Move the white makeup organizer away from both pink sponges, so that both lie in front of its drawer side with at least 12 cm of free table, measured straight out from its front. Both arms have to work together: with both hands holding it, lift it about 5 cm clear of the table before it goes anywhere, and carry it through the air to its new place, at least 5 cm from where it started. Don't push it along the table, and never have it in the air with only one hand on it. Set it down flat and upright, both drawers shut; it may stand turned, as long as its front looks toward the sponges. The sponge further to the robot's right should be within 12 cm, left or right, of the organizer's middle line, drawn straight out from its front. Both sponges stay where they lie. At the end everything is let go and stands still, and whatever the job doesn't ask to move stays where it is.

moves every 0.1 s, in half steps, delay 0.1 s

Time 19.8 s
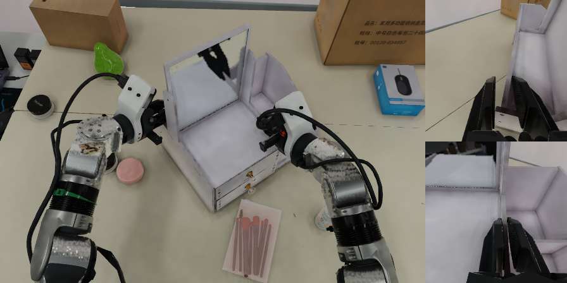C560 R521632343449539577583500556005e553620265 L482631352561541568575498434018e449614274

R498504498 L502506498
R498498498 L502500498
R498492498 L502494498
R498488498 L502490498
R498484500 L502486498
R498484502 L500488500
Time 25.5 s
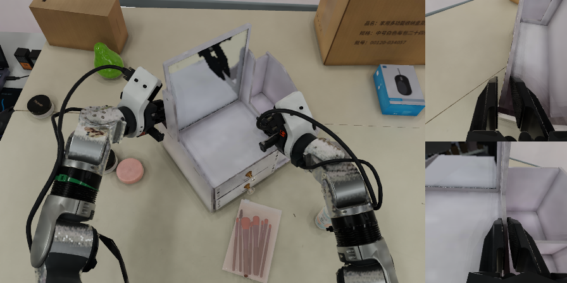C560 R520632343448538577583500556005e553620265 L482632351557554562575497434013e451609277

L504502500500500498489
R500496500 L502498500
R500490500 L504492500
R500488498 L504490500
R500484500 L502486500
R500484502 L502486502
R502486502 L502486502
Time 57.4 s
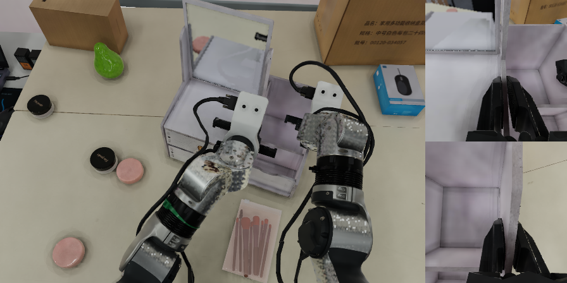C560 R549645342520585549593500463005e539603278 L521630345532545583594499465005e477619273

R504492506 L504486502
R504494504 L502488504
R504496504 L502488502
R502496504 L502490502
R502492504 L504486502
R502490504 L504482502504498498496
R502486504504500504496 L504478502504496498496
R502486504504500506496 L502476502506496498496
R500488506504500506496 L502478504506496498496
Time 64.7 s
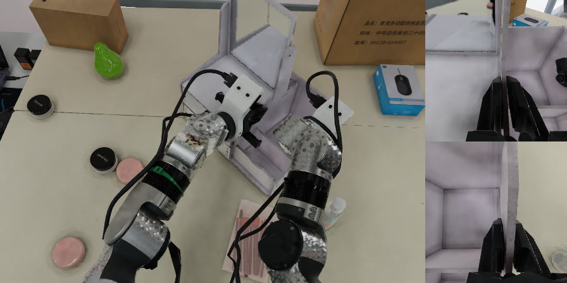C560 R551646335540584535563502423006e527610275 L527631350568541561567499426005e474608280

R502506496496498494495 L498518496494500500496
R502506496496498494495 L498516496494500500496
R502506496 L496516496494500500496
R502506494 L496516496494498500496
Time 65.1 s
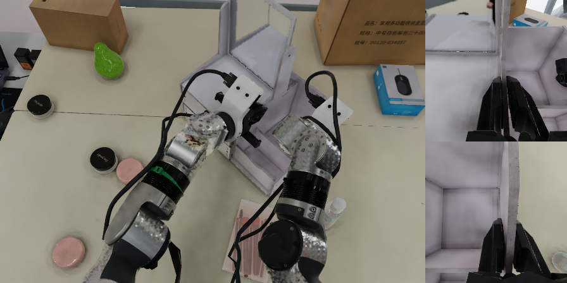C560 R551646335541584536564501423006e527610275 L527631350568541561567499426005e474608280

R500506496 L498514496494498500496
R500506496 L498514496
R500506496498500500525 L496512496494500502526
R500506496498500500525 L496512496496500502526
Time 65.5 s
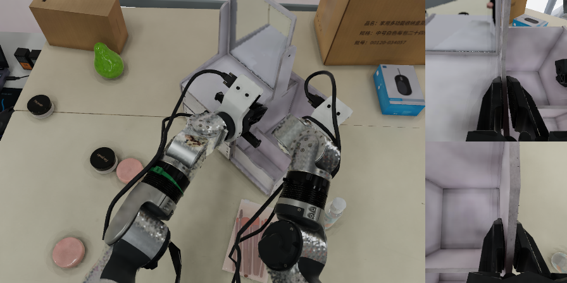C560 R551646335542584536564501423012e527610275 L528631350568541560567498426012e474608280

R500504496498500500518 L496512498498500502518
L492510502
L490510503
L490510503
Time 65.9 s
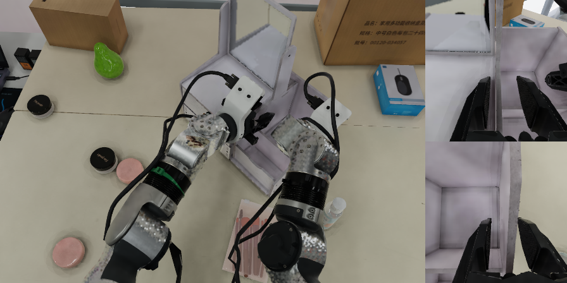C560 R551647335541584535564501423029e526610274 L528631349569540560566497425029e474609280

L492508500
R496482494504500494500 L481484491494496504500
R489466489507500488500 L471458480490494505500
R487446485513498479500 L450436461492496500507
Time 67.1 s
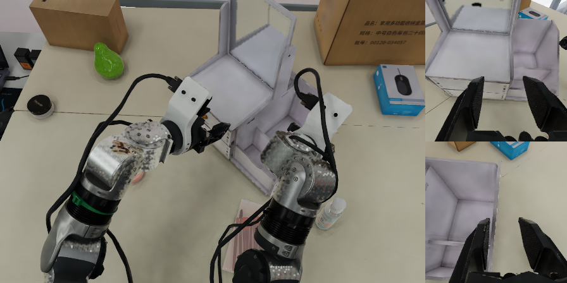C560 R550629329552566554572499431035e519617268 L503620337562549562572496431046e451613275

R514470493512482491500 L459472482506502494500
R516478493512480493509 L457474484506500494507
R523484489512476493508 L445478485506500494507
R539482484514474491500 L425480484506498496500
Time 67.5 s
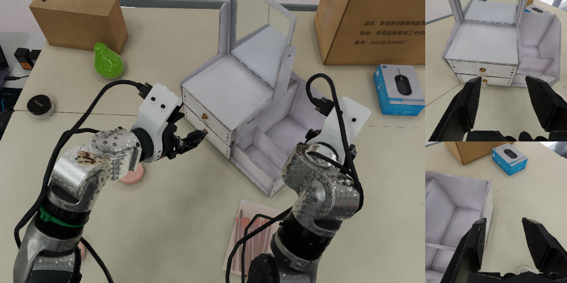C560 R557624326552557564579498438045e527621267 L490620333560550562573496432054e443613270

R514484493510476497500 L455476490506500494500
R504488496510470503509 L456474494508500494506
R513494487508470504509 L442478493508498494506
R537494480508470500505 L421482490508496496500
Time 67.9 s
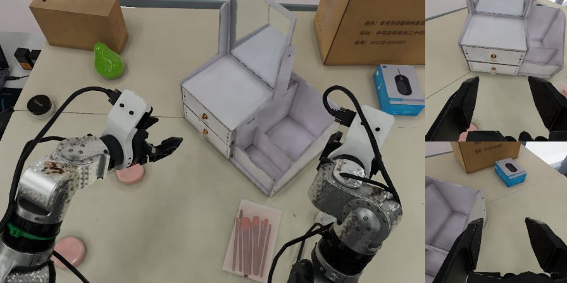C560 R562621324546551573585497448051e539625265 L481620330560550562574495433058e437612265

R515496489508476504500 L450476497508498496500
R519496487506478506508 L450476499508500496507
R527498484504480506508 L440482499508498496507
R537496480504480504505e579490448 L430486500508496498500
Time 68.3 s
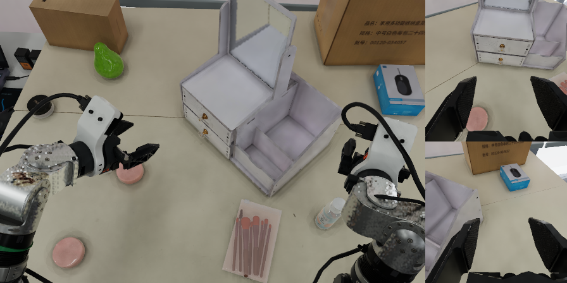C560 R568620321534548581593497462061e554626258 L469621328560551562574493434066e431610259

R529498482504482504500e573488444 L442480501508496498500
R514496491504488506500 L462478504508496498500
R508496496504492508506 L468480506508498498506
R514494493504494506506 L468482504508498498506
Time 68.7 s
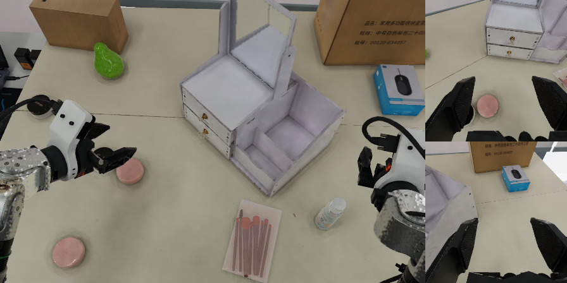C560 R570620319527548584596497471063e564624251 L462621327559550563575493434067e428608255

R524496491502496504500e540480462 L464484504508496500500
R524494493502498504500e542478462 L470484504508498500500
R518496495502498506500 L474482505508498500500
R512496495502496508500 L474482505508498500500
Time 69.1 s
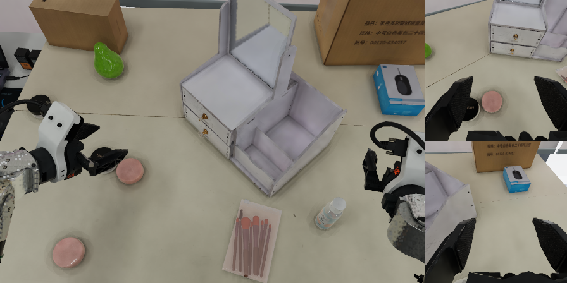C560 R572620318522548585597497476067e569621246 L458621327559550564576493435071e427608254

R520494493502498506500 L474484503506498500500
R524494493 L474484503506498500500
R524494495504504504500 L478484503506498500500
R524492495504506502500e515488481 L484484503508498500500
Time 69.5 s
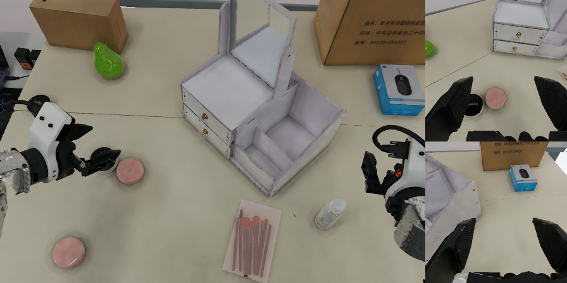C560 R571621317517549586598499481067e571620244 L455622327559550563576493435071e426607253

R524490497504506502500e515488483 L490482505508498500500
R518492497504506502500 L492480504508498500500
R512494497502504504500 L494480504508498500500
R516492497502506504500 L494480504508498500500
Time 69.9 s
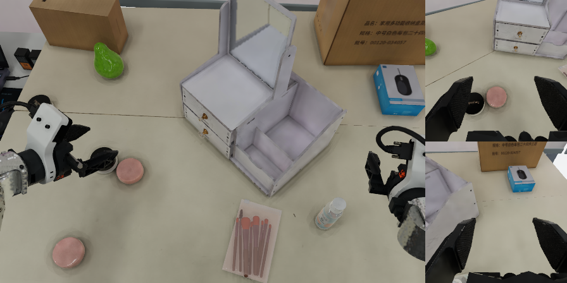C560 R573621317518548586598498480067e572619242 L454621327559549564576493436071e426607252

R512494497 L496486504
R510496497 L498492502
R504496500 L498496500
R502498500
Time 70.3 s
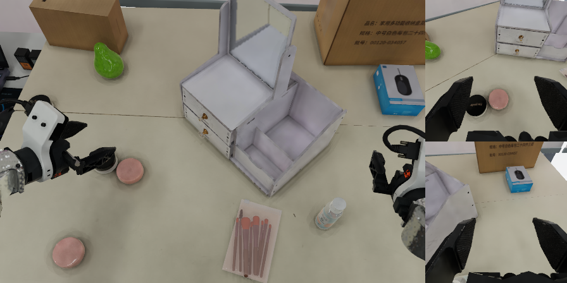C560 R574620317519548586598500478067e573619242 L454620327558548566577495436071e426607252

hold
hold
hold
hold
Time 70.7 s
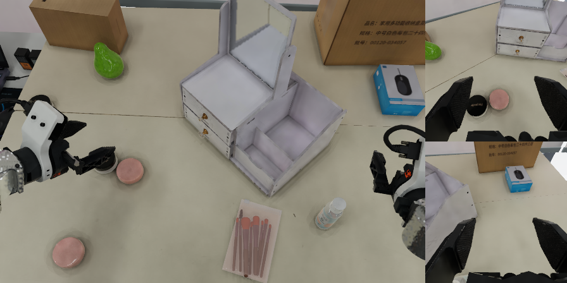C560 R575620317519548586598500478067e573619242 L454619327558547566577495436071e426607252

hold
hold
hold
hold
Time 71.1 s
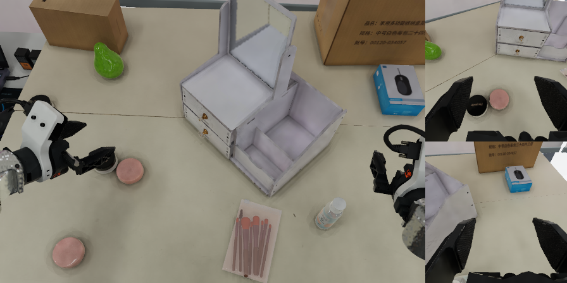C560 R575620317519548586598500478067e573619242 L454619327558547566577495436071e426607252

hold
hold
hold
hold
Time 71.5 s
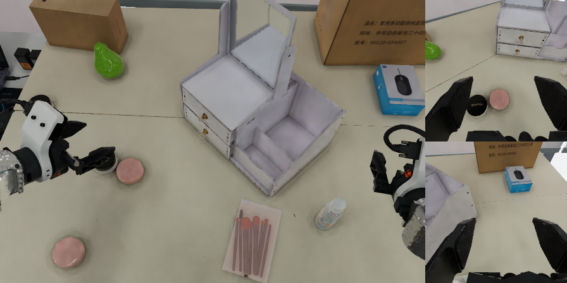C560 R575620317519548586598500478067e573619242 L454619327558547566577495436071e426607252

hold
hold
hold
hold
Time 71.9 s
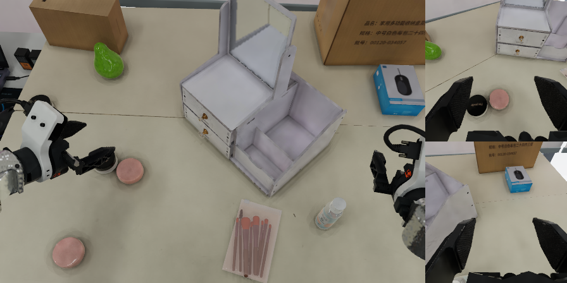C560 R575620317519548586598500478067e573619242 L453619327558547566577495436071e426607252

done
